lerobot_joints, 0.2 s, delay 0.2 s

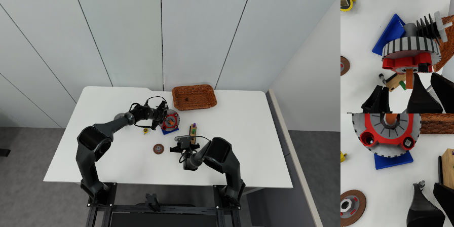R joints 59 115 -30 62 -50 -17, 286 -93 54, 79 13 -60, 16 -99 0, 28. L joints -34 110 -75 -15 25 -85, 386 11 159, 36 -45 -82, 77 -36 53, 24. Camera -117 -13 1014, 52 -1 -85, 2 -100 2
{"right_j1.pos": 58.9, "right_j2.pos": 114.9, "right_j3.pos": -30.4, "right_j4.pos": 61.6, "right_j5.pos": -49.5, "right_j6.pos": -16.9, "right_grip.pos": 28, "left_j1.pos": -34.1, "left_j2.pos": 109.5, "left_j3.pos": -74.9, "left_j4.pos": -15.0, "left_j5.pos": 24.9, "left_j6.pos": -85.3, "left_grip.pos": 24}

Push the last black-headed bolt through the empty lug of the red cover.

{"right_j1.pos": 58.9, "right_j2.pos": 114.9, "right_j3.pos": -30.4, "right_j4.pos": 61.6, "right_j5.pos": -49.5, "right_j6.pos": -16.9, "right_grip.pos": 30, "left_j1.pos": -33.8, "left_j2.pos": 109.6, "left_j3.pos": -75.1, "left_j4.pos": -16.0, "left_j5.pos": 25.2, "left_j6.pos": -83.6, "left_grip.pos": 0}
